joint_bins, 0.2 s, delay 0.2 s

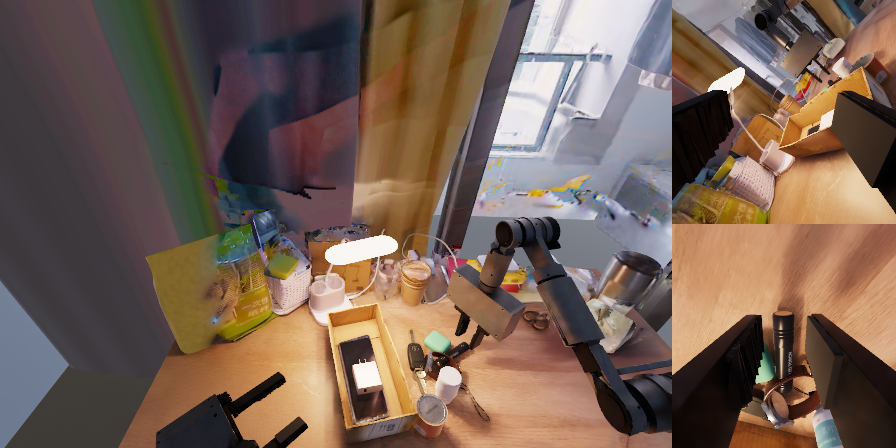R joints 145 -81 -75 -66 10 114 69, 585 -310 53, 0 0 -100, -86 -51 -1, 30. L joints 106 104 -56 -99 23 -16 44, 374 76 173, 62 -79 5, -45 -40 -79, 72. Base. Camera 123 1 688, 82 -1 -57, 0 -100 0

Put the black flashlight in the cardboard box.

127 127 128 129 128 125 128 108 128 128 128 128 128 128 128 254 128 128 128
